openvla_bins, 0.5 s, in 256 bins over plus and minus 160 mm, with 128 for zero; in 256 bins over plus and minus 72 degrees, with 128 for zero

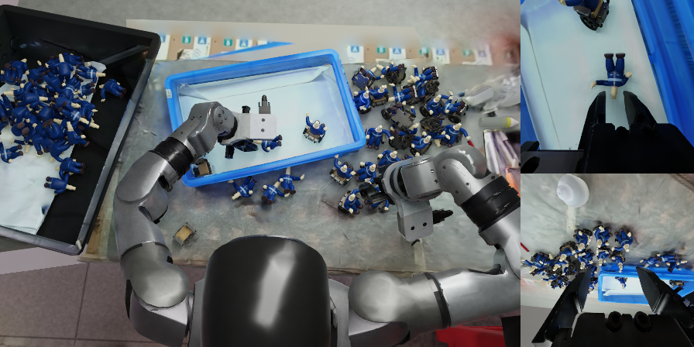R 208 22 799, -8 9 99, -95 30 -10, 63. L -10 -66 947, 47 19 86, -9 98 -17, 23. Camera 899, 0 -31 -95

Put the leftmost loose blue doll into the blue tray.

128 128 128 128 128 128 199 108 134 74 127 151 110 63
